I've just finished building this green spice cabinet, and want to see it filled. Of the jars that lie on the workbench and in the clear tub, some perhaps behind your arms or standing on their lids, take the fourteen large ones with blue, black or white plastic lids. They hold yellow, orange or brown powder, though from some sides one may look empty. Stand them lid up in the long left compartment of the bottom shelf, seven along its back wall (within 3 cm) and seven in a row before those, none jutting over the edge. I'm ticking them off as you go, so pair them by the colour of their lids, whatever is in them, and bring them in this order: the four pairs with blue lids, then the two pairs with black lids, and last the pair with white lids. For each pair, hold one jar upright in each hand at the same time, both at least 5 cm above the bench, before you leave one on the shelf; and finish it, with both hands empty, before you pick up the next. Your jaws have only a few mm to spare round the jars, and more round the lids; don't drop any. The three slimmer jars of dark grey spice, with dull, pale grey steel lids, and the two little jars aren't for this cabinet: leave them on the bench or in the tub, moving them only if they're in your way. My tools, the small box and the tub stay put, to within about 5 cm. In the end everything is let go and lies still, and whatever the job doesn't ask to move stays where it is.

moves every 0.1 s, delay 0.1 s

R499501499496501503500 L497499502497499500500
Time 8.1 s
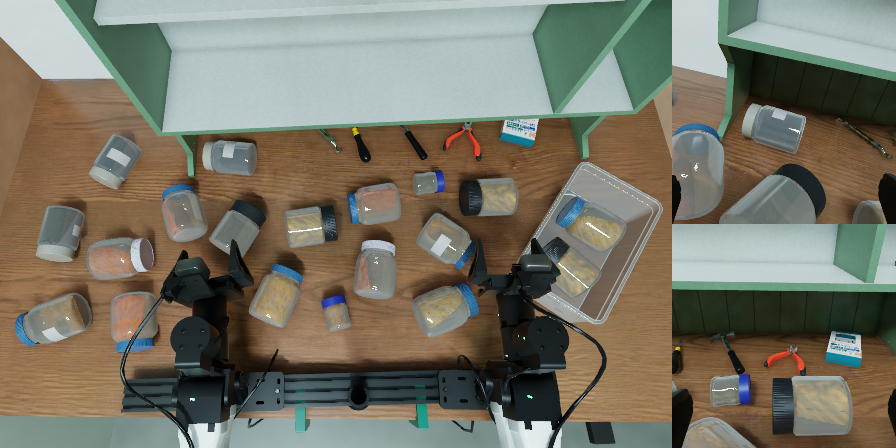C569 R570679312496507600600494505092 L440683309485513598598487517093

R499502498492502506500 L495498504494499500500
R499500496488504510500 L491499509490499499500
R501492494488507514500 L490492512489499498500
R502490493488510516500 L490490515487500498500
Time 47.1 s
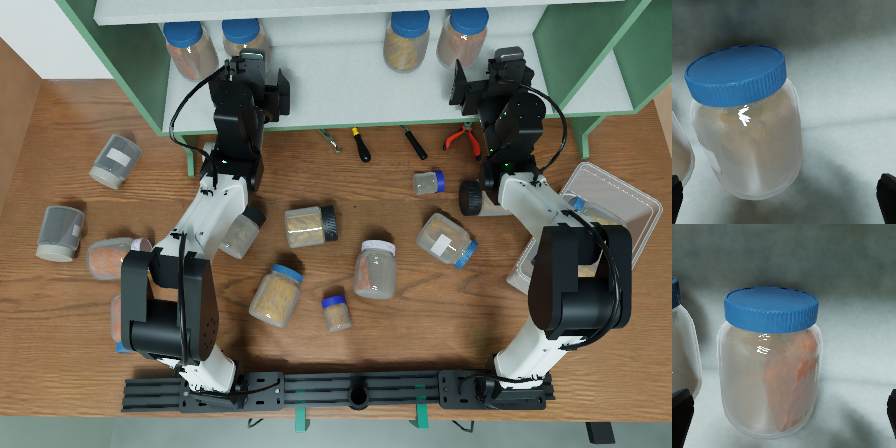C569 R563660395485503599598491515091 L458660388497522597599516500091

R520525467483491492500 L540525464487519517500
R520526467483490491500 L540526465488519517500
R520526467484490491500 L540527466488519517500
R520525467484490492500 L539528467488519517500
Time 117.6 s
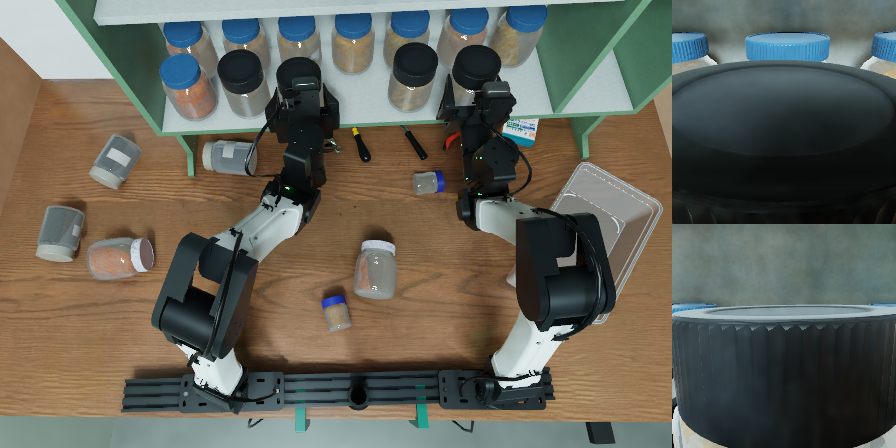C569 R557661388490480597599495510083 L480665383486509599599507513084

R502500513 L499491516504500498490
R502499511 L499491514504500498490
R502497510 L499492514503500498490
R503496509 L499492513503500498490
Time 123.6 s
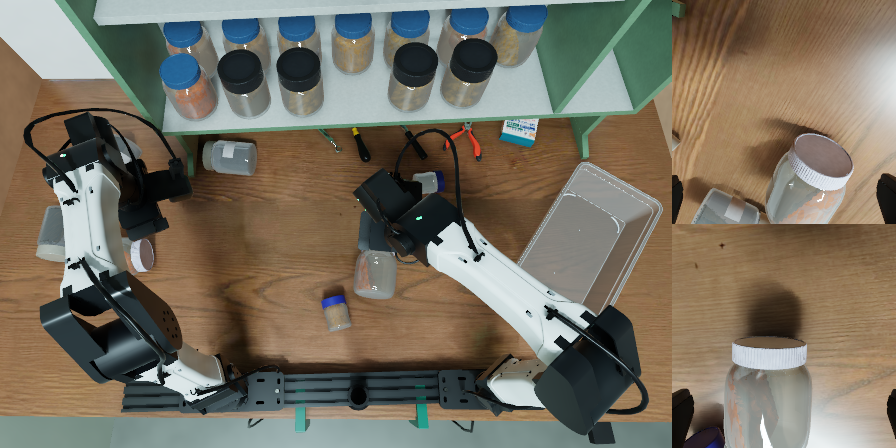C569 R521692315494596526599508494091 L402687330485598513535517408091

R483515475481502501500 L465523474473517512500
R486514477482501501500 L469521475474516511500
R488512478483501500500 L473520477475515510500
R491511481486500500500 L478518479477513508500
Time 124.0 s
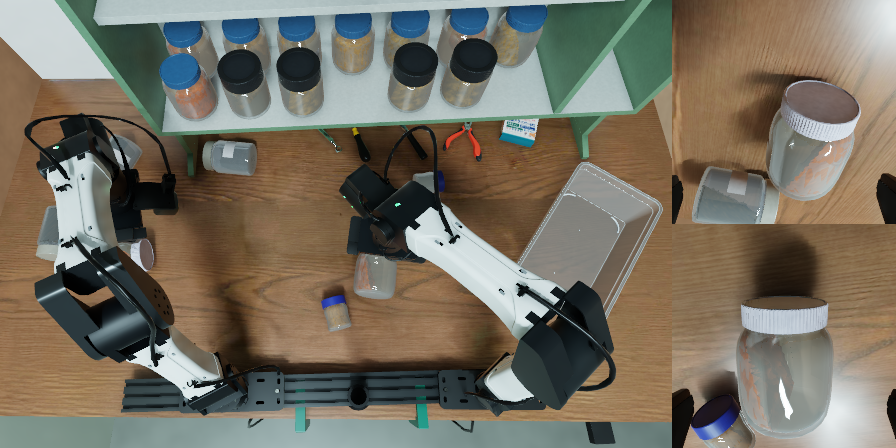C569 R517696310493599508599508489091 L392691326474596496520502402091

R492511485490499500500 L482516480478512507500
R496511487493499500500 L486517482482509505500
R498511488495499499500 L490518483486506503500
R500512488496499498500 L494518484489504502500
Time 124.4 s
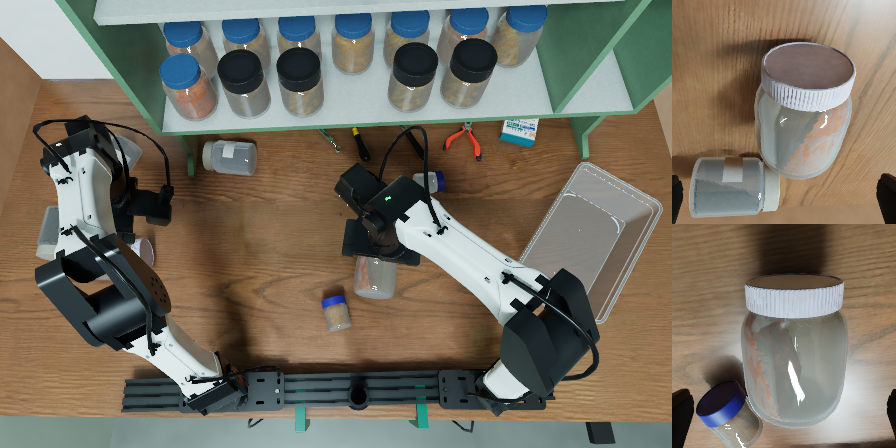C569 R514698308492600501599508487091 L386693324466593486511490401091

R501514488496498498500 L497520484490503500500
R502514488496498497500 L501521483489502499500
R504516486495498496500 L502523482489502498500
R505517485495498496500 L502525482489501498500
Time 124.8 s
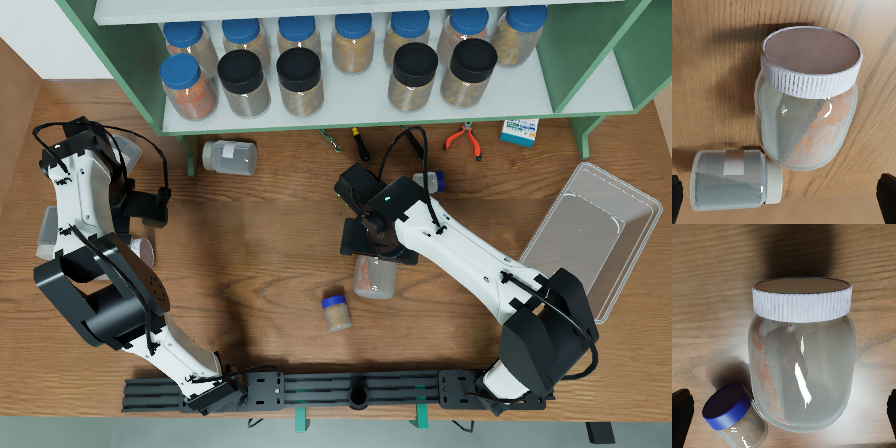C569 R513698309490600502599510487091 L384693324463592487510490401091

R505519485495498496500 L502527481489501497500
R505519485495498496500 L502527480489501497500
R505516485495498496500 L503525481490502497500
R505514485495498496500 L504522482490502497500
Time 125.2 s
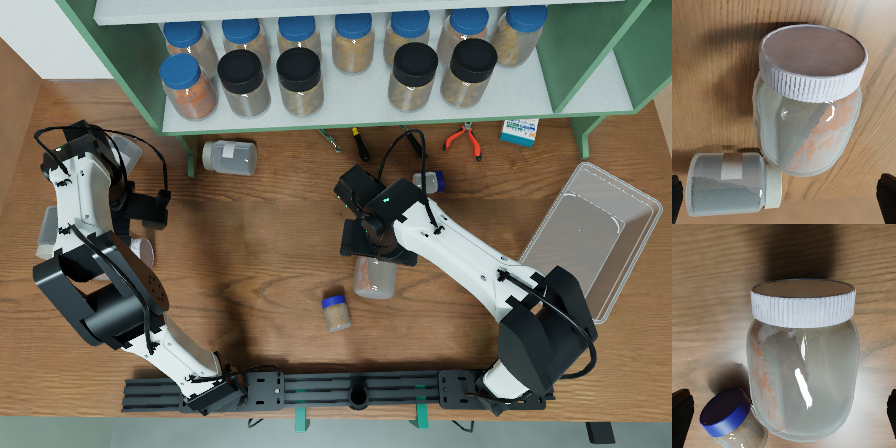C569 R513700309490600501599510487091 L383695324463592486510489401091

R505512485495498496500 L505520482490502497500
R505512485495498496500 L505519483490501497500
R505512485495498496500 L505519483490501497500
R505512485495498496500 L505518483490501497500
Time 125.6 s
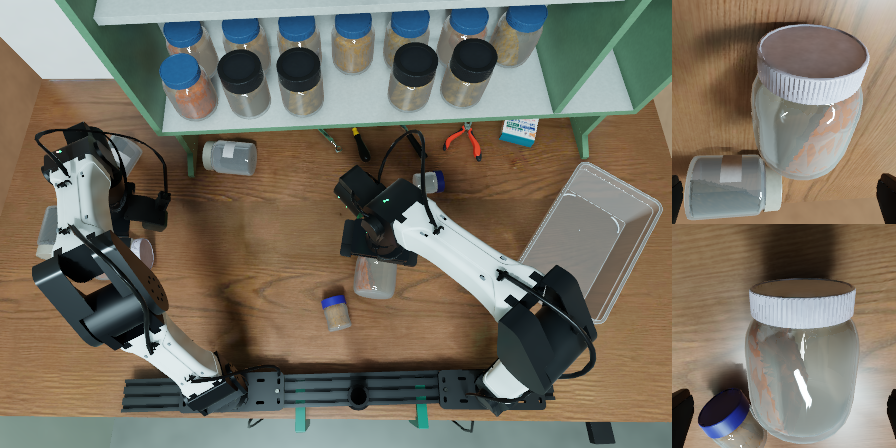C569 R514701309491600501599509487091 L383696323463592486510489401091

R504509488496498497500 L505515486492501498500
R502505492497499498500 L502509492495501499500
R502502496 L501503496
R501501498 L500501498
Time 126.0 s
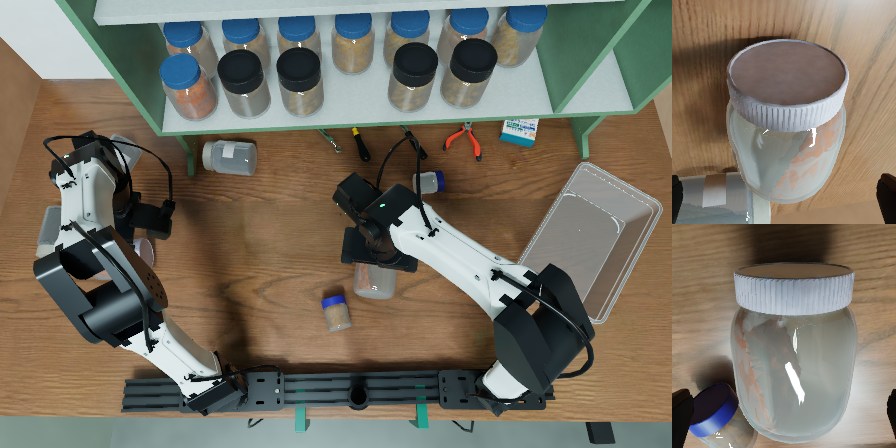C569 R514703306493600498599507488092 L384700320465591480508482402091

R501501498
hold
hold
hold
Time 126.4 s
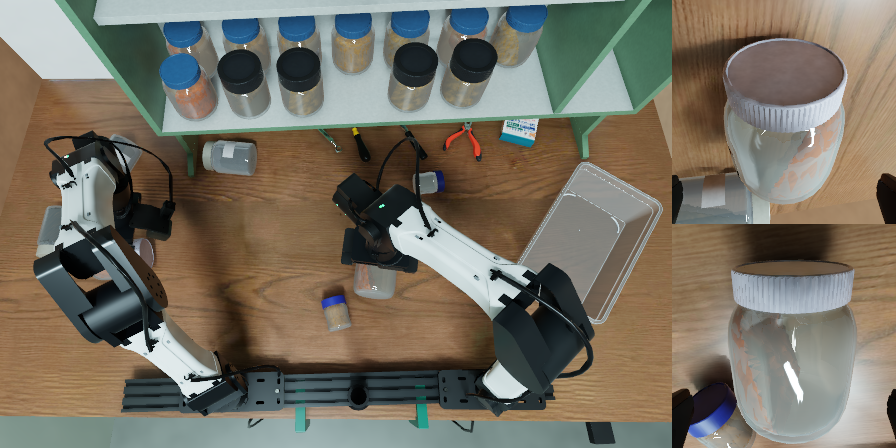C569 R514703305493600497599506488092 L384701320464591480508481402091

hold
L498506499
L495512498
R500508501 L492520495
R499516502501500500500 L489525494
R500527501 L489527492
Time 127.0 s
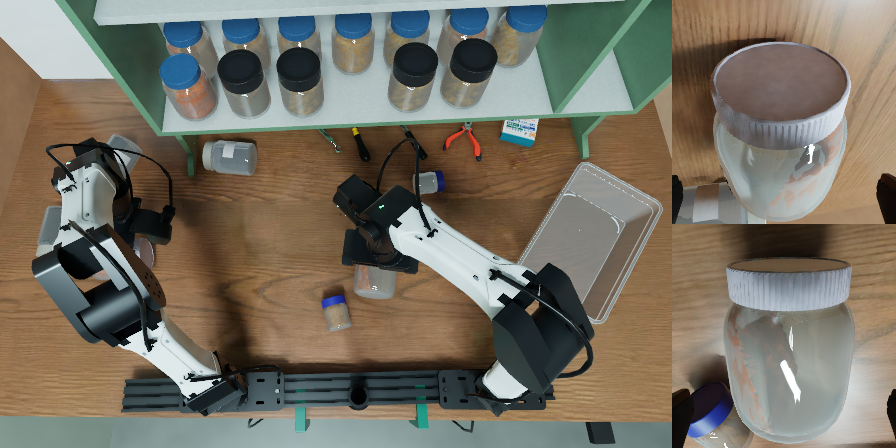C569 R515705305494600497599506488092 L382705318465591479509481402091

R500533502 L490527493
R501533501 L492524495
R501531501 L493521496
R500525501 L494517497
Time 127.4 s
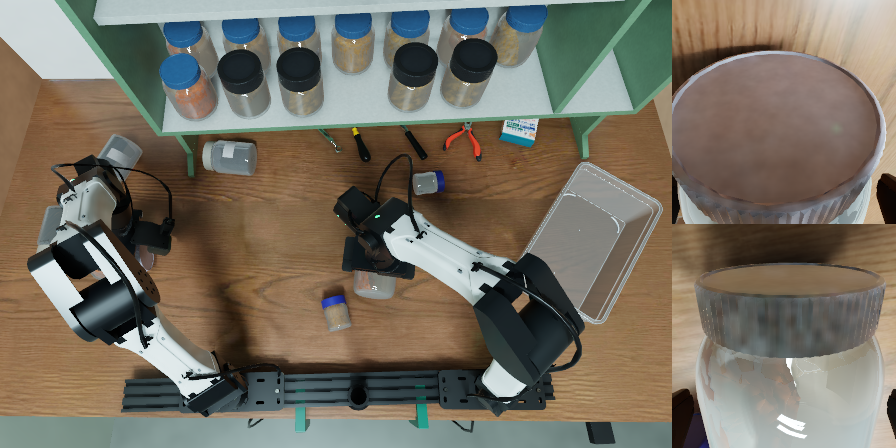C569 R515716305494600497599506489092 L379714316465591479509481402091

R500520502 L494515497
R499511502 L496509499
R499505503 L497504500
R498501503 L498501501
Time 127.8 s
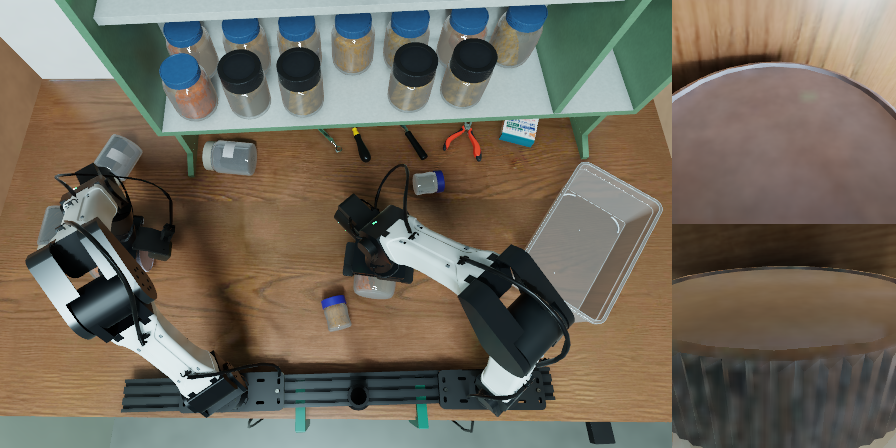C569 R515722304495600496599505489092 L378718314466591479508480402091

R498501503 L498500502
R498501503 L498501502
R498500503 L498500502
R499500503502501500476 L498500502501499501477
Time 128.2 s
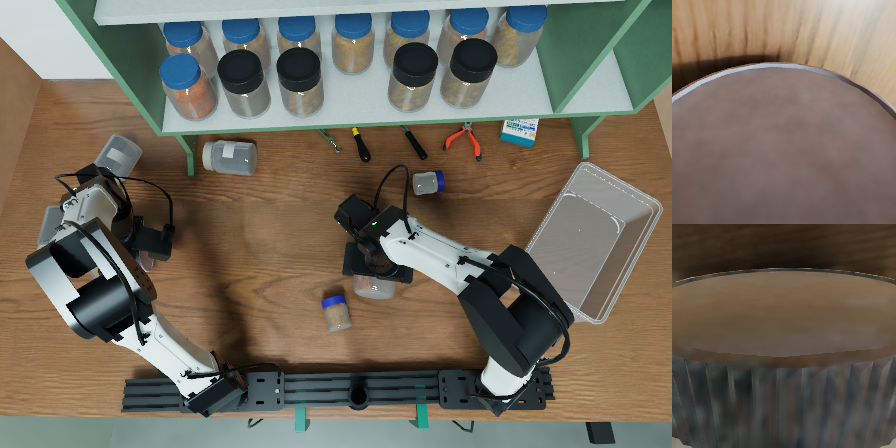C569 R515722305494600496599505489092 L378719314465591479508480402091

R500500502502500500476 L499500501500500501477
R500500501501500500483 L499500501500500501481
R501501501501500500483 L499500501500500501481
R497490504502500501483 L500486506502500502481
R494478506503500503490 L500472511503501503490
R496470507504500503490 L506461514507498502490
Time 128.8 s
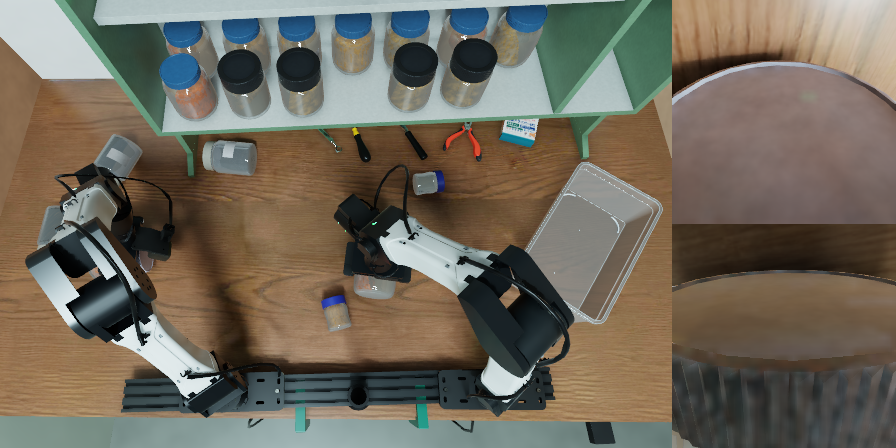C569 R515722305494600497599506488086 L378719314466591478508480402088

R497462510506500503490 L509451518512495501490
R501456516512500504490 L518448524518491500490
R505453522517500504490 L526447526522488499490
R512454525520500503490 L534453527524486497490
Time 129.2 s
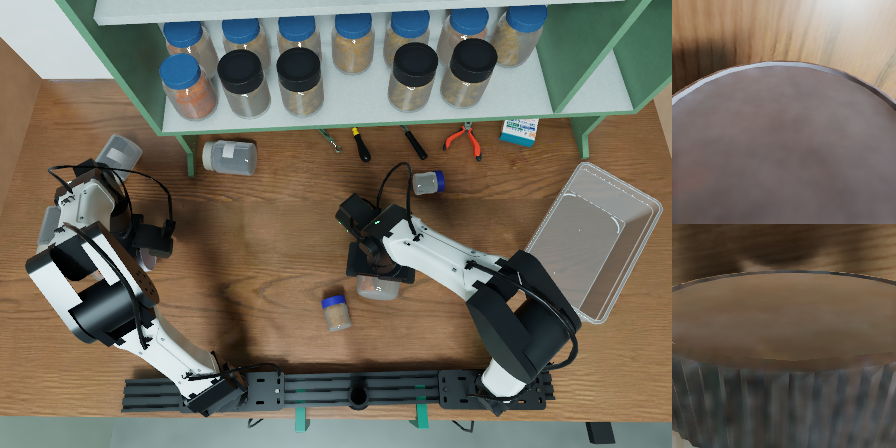C569 R517717304495600498599505489086 L382712314471593478512481403088

R518459525521499502490 L539459527524485495490
R525467524520499500490 L543465525523485494490
R528470525519499499490 L545470522521485493490
R529472525519499498490 L547474520520485492490
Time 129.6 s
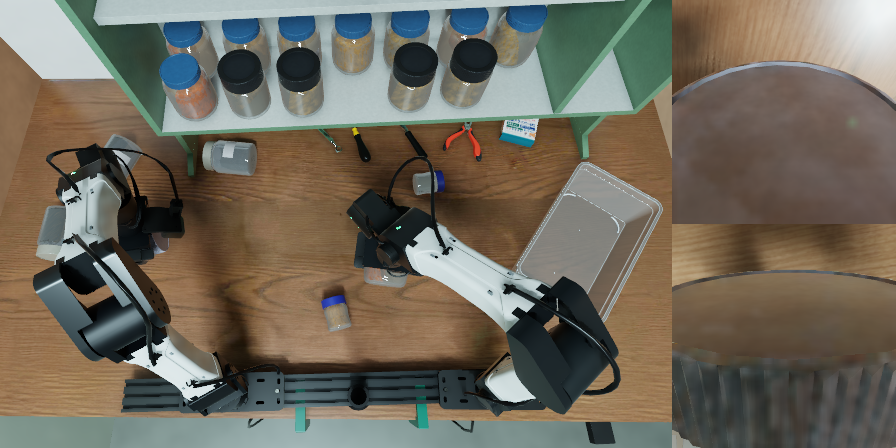C569 R521710310493599516599508490086 L393704320477597492523498403088

R529473525519499498490 L547476519519484491490
R529474526519498497490 L548476519519484491490
R530474526518498497490 L548476520520484491490
R530474526518498497490 L548476520519485490490
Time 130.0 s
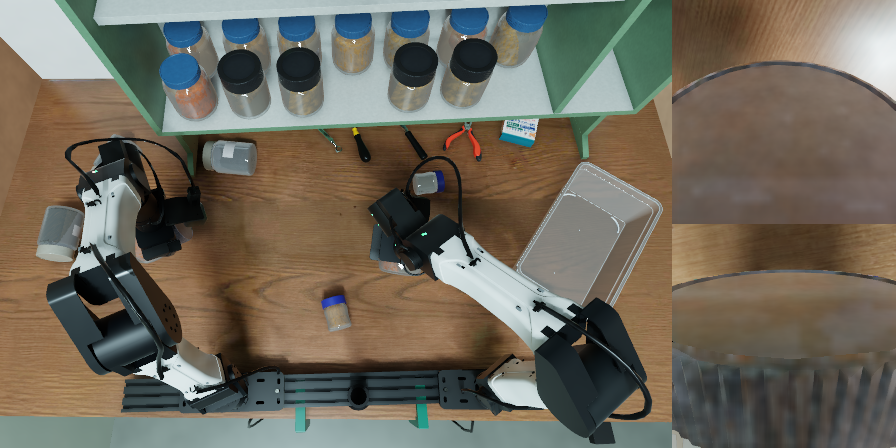C569 R528707316494595531599509491086 L406702323484599502536507407088

R530474525518498497490 L548476519519485490490
R530474525518498496490 L548475520519485490490
R531473525518499496490 L550474519519485489490
R532473526518499496490 L550474519518485488490
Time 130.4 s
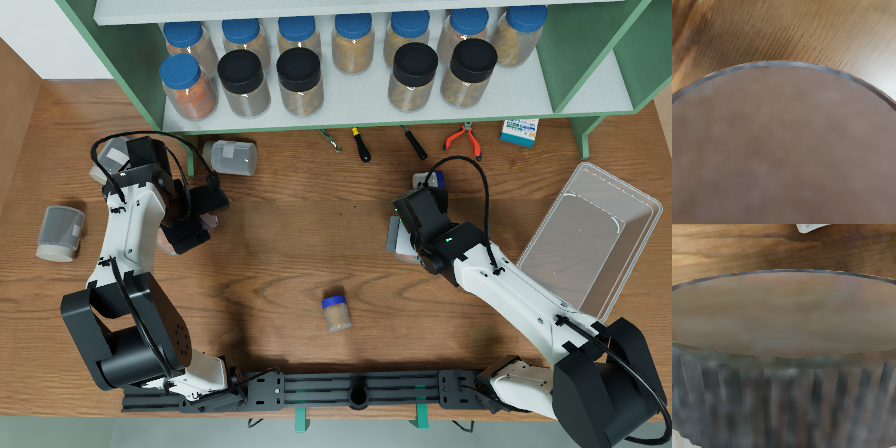C569 R535705322494590543599509493086 L418701327488599512546516413088

R533472525519499496490 L550474518518485488490
R533472524519499495490 L550474518518486487490
R532471523518499495490 L550474517518486487490
R532471524518499495490 L550473516518486487490
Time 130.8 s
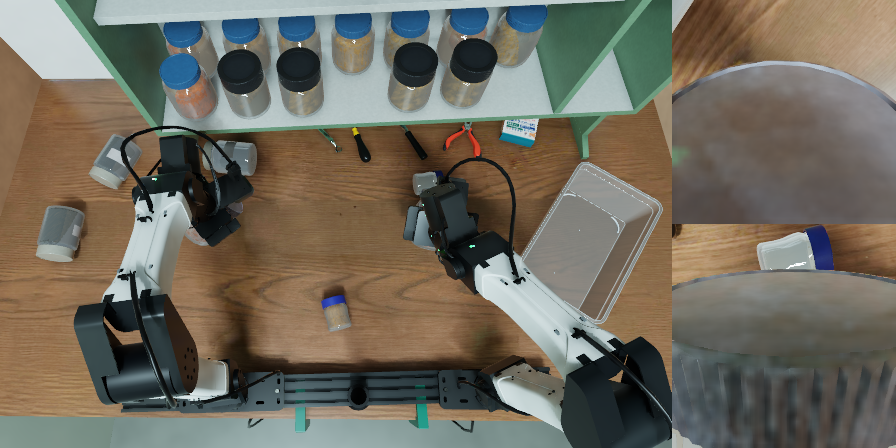C569 R545702330496581559599509495086 L433698332493596527559525423088

R531471524518499495490 L550473515517486486490
R531471522518499495490 L549472515517486486490
R529471521517498495490 L547471515517485486490
R528470521517498496490 L546471514517485486490
